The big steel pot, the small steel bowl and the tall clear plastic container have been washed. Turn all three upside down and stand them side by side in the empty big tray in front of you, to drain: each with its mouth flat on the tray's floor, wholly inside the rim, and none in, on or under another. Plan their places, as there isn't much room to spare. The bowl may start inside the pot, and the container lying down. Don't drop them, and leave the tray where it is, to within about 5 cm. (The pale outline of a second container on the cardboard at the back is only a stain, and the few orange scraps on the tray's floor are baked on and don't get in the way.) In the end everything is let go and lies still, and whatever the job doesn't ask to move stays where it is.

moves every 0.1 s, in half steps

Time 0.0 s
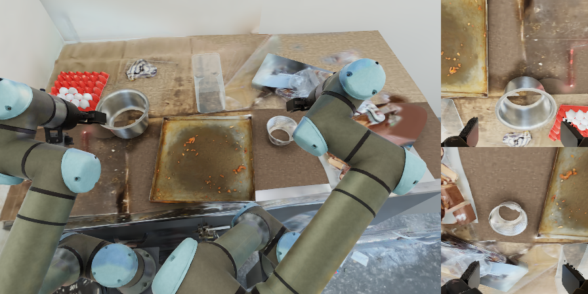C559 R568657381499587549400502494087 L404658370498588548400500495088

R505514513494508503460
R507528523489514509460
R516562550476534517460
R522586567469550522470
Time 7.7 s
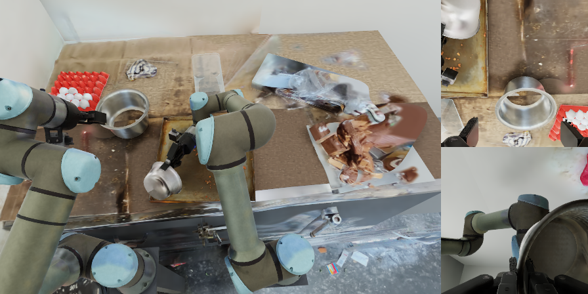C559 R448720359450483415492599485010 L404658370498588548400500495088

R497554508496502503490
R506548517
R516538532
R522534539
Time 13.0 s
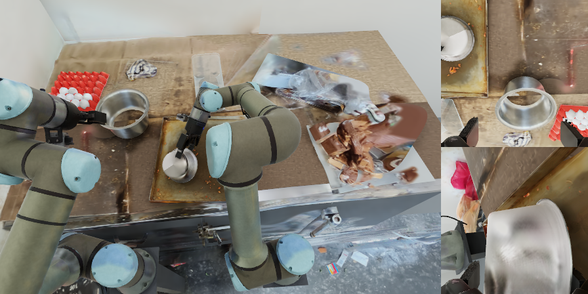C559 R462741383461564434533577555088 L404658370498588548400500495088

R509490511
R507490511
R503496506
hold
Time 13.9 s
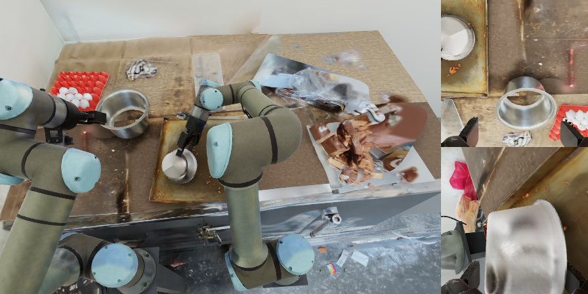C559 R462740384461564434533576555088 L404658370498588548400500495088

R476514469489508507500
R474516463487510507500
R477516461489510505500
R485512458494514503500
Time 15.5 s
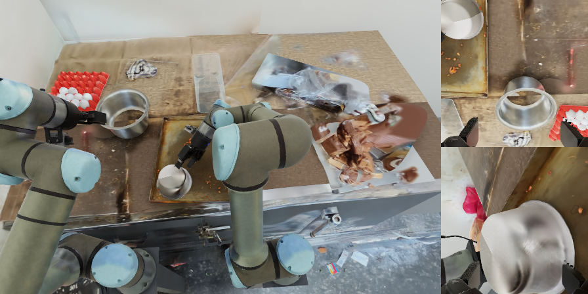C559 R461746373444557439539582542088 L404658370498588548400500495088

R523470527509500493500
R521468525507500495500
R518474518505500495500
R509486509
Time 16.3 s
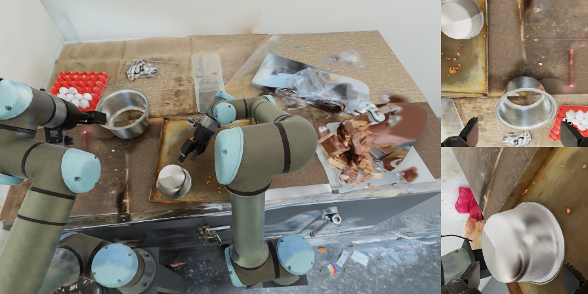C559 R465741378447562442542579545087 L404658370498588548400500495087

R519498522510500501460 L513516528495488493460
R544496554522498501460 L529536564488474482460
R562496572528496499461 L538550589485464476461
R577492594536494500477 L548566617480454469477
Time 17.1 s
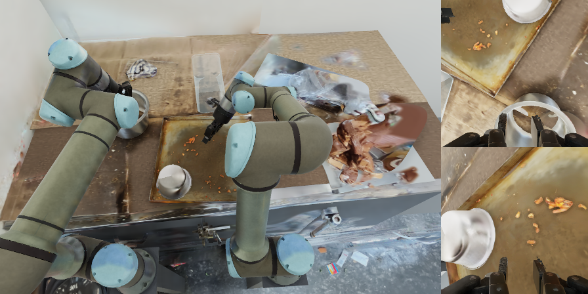C559 R488738406450579465537556574030 L419678405506595529418522446030

R582492609536488498500 L551572625481448472500
R579494610535486496500 L551574625483450474500
R577496612535486496500 L551574625483450476500
R571496613533484496500 L551576625485452478500
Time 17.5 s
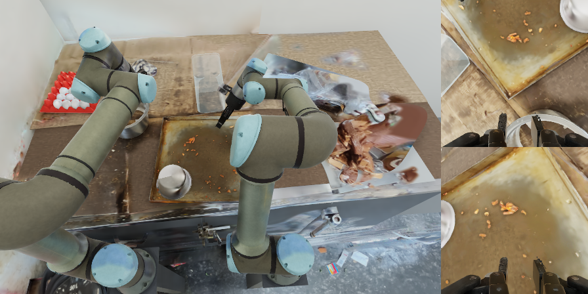C559 R502737426454587480532537587030 L429692427514597522444526422030

R567498615533484496500 L552576623485452478500
R560500618533482494500 L552580621486456480500
R558504622531482494500 L550582621486456480500
R547508625531480494500 L552586619488460482500
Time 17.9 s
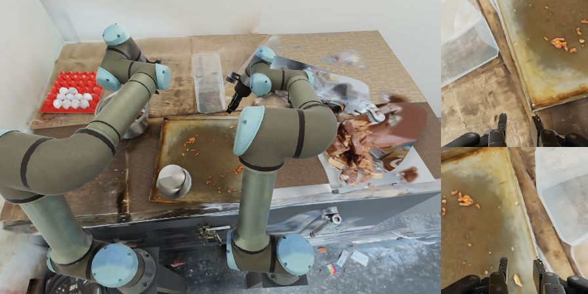C559 R513736448459591494522517596030 L438706449521596518471524407030

R541510628529478495500 L554588617490462483500
R527514628529478495500 L553590615492466485500
R520516631527476493500 L555592613492468485500
R507520630525476493500 L555596609493470487500
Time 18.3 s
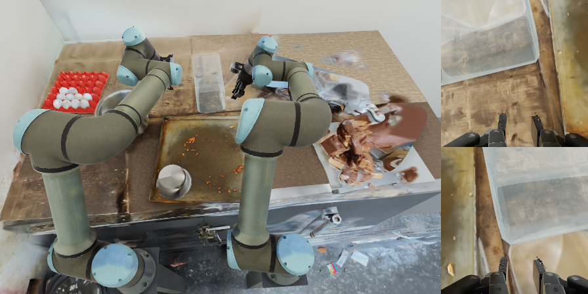C559 R518738471462592505509499600030 L447723470526595518495520402030

R494522630523476493500 L558598608493472487500
R483526621519478494500 L555596599495476489500
R478528614519478496500 L551592593497480490500
R480524582512484497500 L538570567499486494500
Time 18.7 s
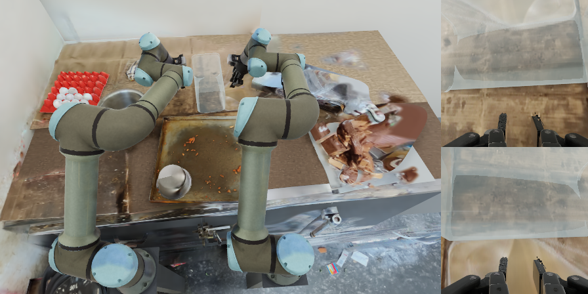C559 R516742493464593511494486599030 L457739488530594519510517402030

R483520556508488497500 L527548548498490496500
R489512523 L514520520
R495508509 L507510507
R498504498
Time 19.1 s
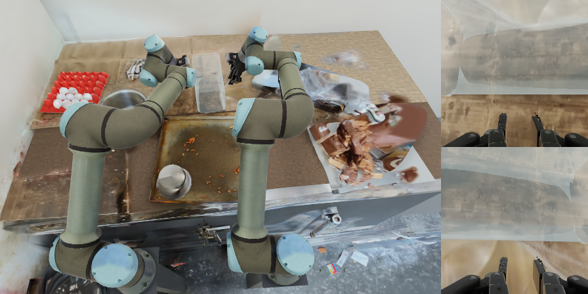C559 R514743498465593512491483598030 L459744492530593520514516402030

R498504498
R498504498
R498504500
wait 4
R492502499 L508504501
R484506496 L518506500
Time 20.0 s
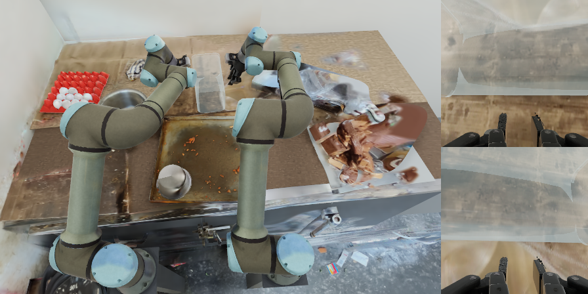C559 R514744498465593512490483598030 L460744492530593520514516402030

R474510495 L530512500
R469514492 L534514500
R470508494 L530512502
R478506495 L522508503
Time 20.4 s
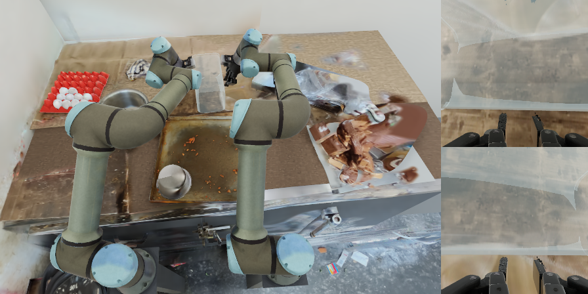C559 R509745497465593512490483598030 L466745492530593520514516402030

R486504496 L514502504
R490502499 L510502501
R494502499 L504502500
R496502500 L504502500
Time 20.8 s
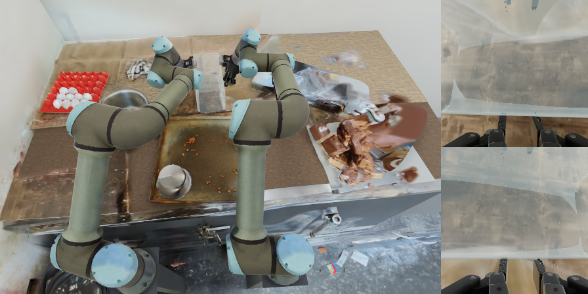C559 R507745497465593512491483598030 L467746492530593520514516402030

R496502498
R496502498
R496502498
R496500498
R496500500
R496500500
R496500500
R496500500
R496500500
R496500500
R496500500
R494500499 L506502501
R492500499 L506502501
R492492499 L506494501
R492484499 L506486501
R495462493498498502500 L508464497498500500500
R495444489496500502500 L509444493496500498500
R500424468486500500500 L514424471486500496500
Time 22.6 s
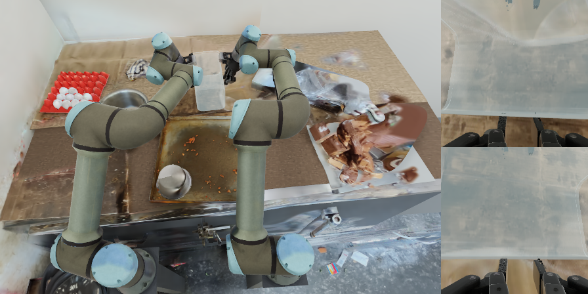C559 R508740495465593510491486599031 L467740491530594517514514402030

R504418450478502499500 L518418454478502495500
R510416419466504498500 L523414424466504494500
R514420399462506495500 L527420409463506493500
R518430383458506495500 L531430391458506495500
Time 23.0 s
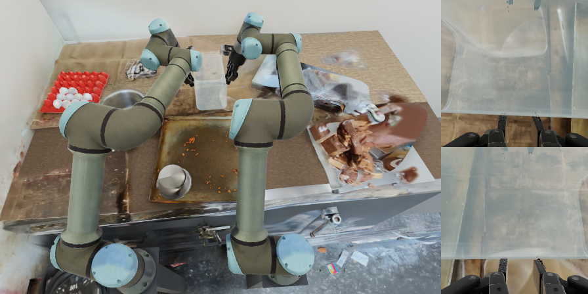C559 R510727481467594491493508599031 L469727477532595497513492401030

R519436379460504497500 L534438387460506495500
R521446378462504499500 L534446383462506495500
R521450374464504498500 L534452381464506494500
R522458372464504498500 L535458377464506496500
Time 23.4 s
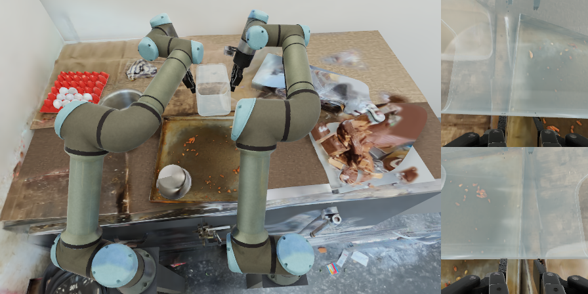C559 R515718458469590469496532595031 L474718456534590473509468406030

R522462370464504498500 L535462375464504496500
R522466370464504500500 L535466375464504498500
R522468370464506500500 L535470375464504496500
R522472370464506500500 L537474376464504498500
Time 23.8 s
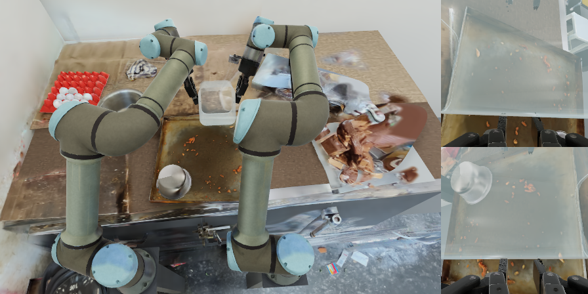C559 R520712435468580450499553585031 L479712433534581452507447415030

R522476368464504500500 L537476374464504496500
R522480368464504500500 L537480374464504498500
R522482368464504500500 L535482373462504495500
R522484368462506499500 L537486374462504497500
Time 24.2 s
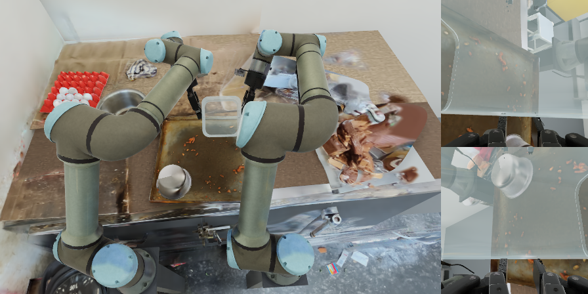C559 R525709411468567433501571571031 L484709410533567434504429430030

R522488368460504501500 L537488374460504497500
R524492366458506501500 L537492374458504499500
R524496366456506501500 L537496374456504499500
R524502368452506500500 L539504376452504498500
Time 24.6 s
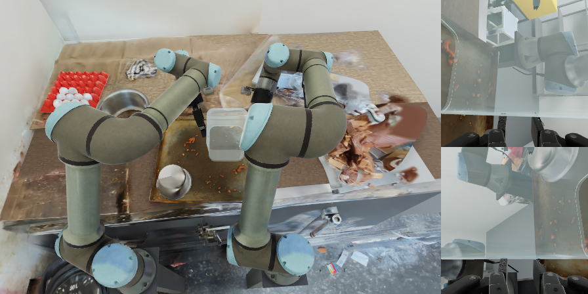C559 R530709386466546418503587549031 L489708387531547417502413451030

R522508372447506502500 L537508378448504500500
R519522390449506502500 L535522397450502500500
R515534407456506501500 L531536413454502500500
R509546445470504500500 L522548448470502500500
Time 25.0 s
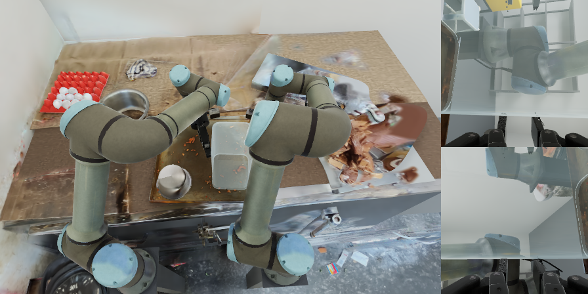C559 R534713367464520409503598521031 L493713369528520406502402479030

R502550468482504500500 L518552470482500500500
R497542492492502501500 L513542492494498499500
R497530496 L510532497
R494514501 L510514501
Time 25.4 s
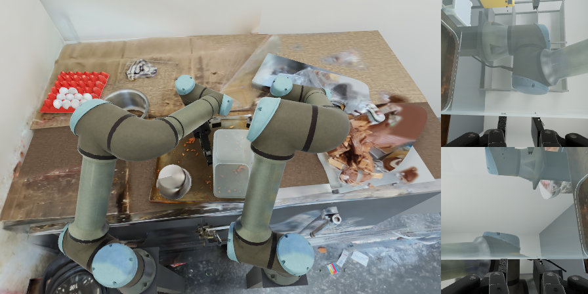C559 R535720365463515408503599515031 L494720366528515405502401485030

R494506499 L508506501
R494500499 L508502501
R494500501 L508500501
R494500501 L508500501
R494500501 L508500501
R494500501 L508500501
R494500501 L510500501
R494500501 L510500501
R494500501 L508500501
R494500501 L508500501
R494500501 L508500501
R494500501 L510500501
R494504501 L510504501
R494508501 L508508501
R494516501 L508518501
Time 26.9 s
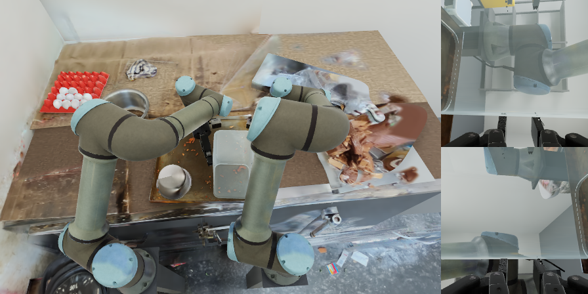C559 R535721365463515408503599515031 L494721366528515405502401485030

R494522499 L508524501
R494522499 L508522501
R494518499 L508518501
R498510502 L504510500
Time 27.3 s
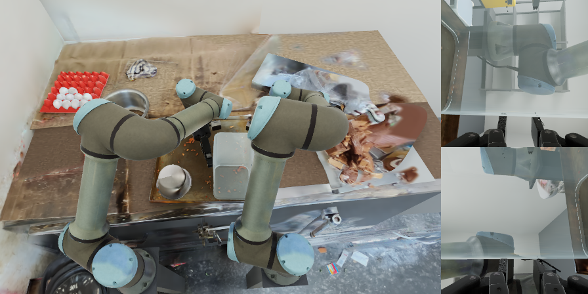C559 R535724365463515408503599515031 L494724366528515405502401485030

R500504500 L502506502
R508500501 L496500502
R514498500 L488498503
R526490503 L475490507
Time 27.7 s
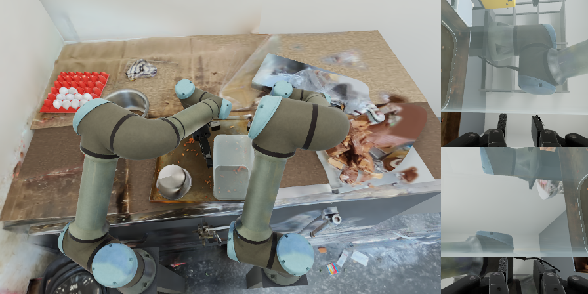C559 R536725365463515408503599515031 L493725366529515405502401485030

R531480508 L468480512
R533458526 L468460528
R530442538 L475444541
R522446539 L481446540
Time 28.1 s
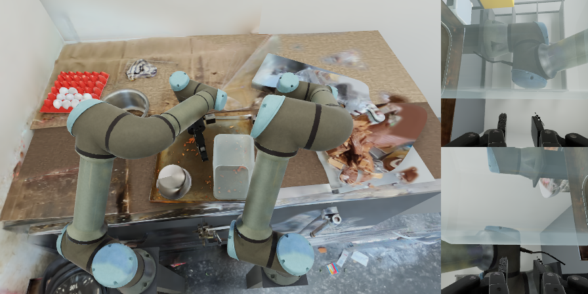C559 R541717369463515408503599515031 L488717371529515406502401484030

R517460528 L486460531
R508480515 L492482515
R505492507 L497492508
hold
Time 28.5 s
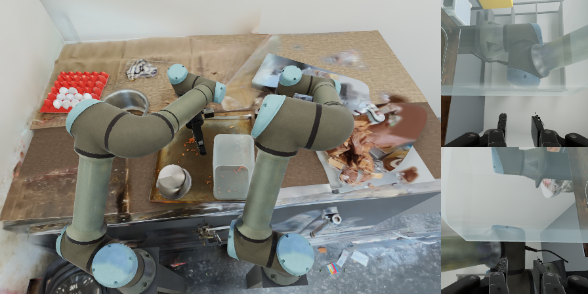C559 R543714372463515408503599515031 L487713374529515406502401485030

hold
R498502516506500499527 L482496498506504501540
R496502534510500497527 L466492494512506503540
R477504572523498495525 L425480485528512505540
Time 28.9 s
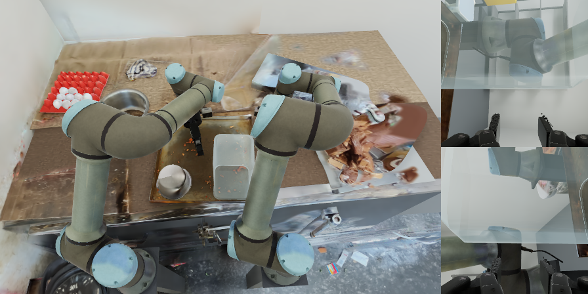C559 R542714376463519409504598519051 L483713373526520406503402480051

R462506596531496494512 L398472478537516509540
R427508608541492495500 L369466470549518508530
R405508601545490495500 L361466469553516508517
R377504582547486498500 L355466466560512507500
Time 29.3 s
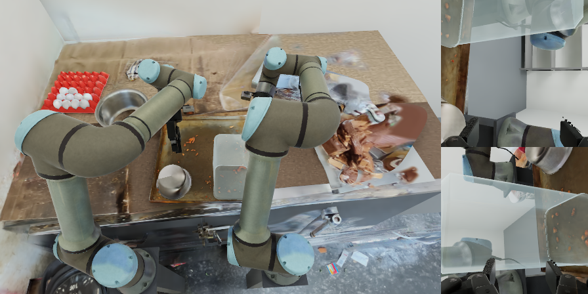C559 R528715394468542415505590543057 L460707368515549414504413451087

R369502567547484498500 L357466467560510507500
R357500547546482500500 L357466467562504505500
R354498539546480502500 L355468468562502505500
R352498528544480503500 L354470470566496506500
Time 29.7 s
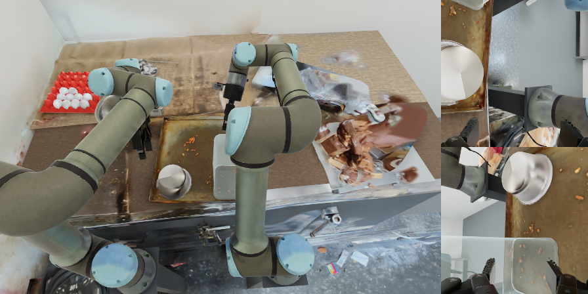C559 R503716403478565427498574567057 L434701362510579439505438421087

R350498524544480503500 L354470470566494506500
R351500520544480503500 L354470470566488506500
R349500518544478505500 L354470470566486508500
R349502514544478505500 L354472472567480510500
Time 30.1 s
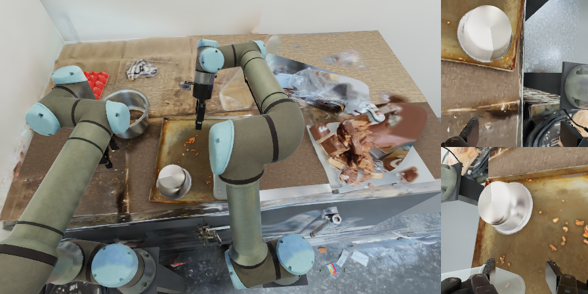C559 R476717406484582445487553584057 L408696357509597477513476404087

R349502516546478506500 L354470474567478512500
R349502516548478506500 L360472477563474512500
R351506516548476506500 L368474478559474513500
R351508518550476504500 L403482484543480511500
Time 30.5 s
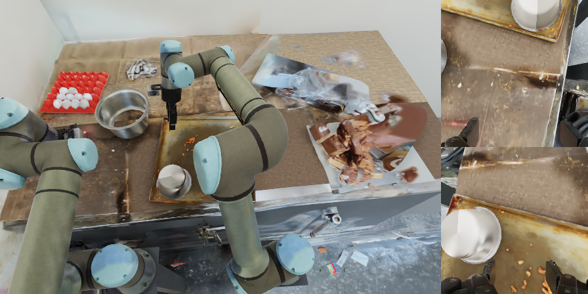C559 R448718410487594470472526592057 L383691353502599517528516405087

R351510520550478504500 L433486488529486508500
R352516524554478502500 L470494496512494503500
R351516530556480505500 L486496496506498501500
R361518534556480503500
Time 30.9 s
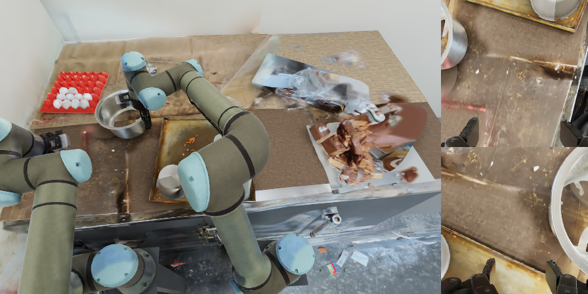C559 R421720414487599502459493591057 L377690352499597526532525408087

R371522535554484502500
R406516527542488501500
R435510520530492502500
R473506509512496499500
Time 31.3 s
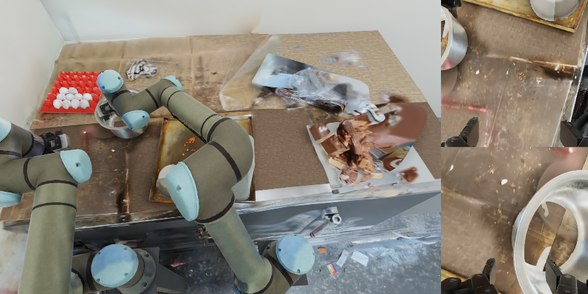C559 R405723419485596525453471583057 L377690352499597526531525408087

R487502505
hold
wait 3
R500510502
R498520504
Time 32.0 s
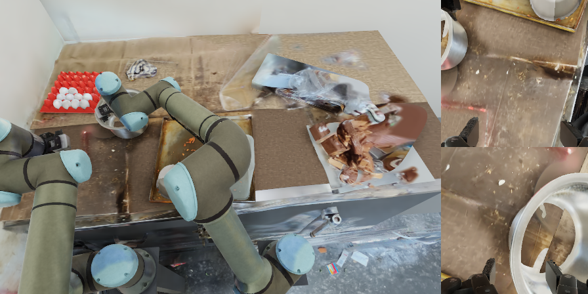C559 R404724419485595526452470583057 L377690352499597526531525408087

R493544509
R492562513
R490576517
R490576517
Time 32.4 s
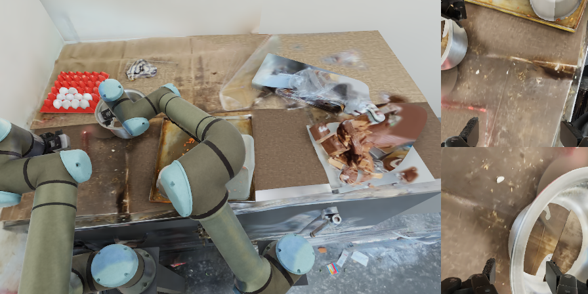C559 R402734422485595526452470583057 L377690352499597526531525408087

R492568515
R492558513
R497538510
R497524508
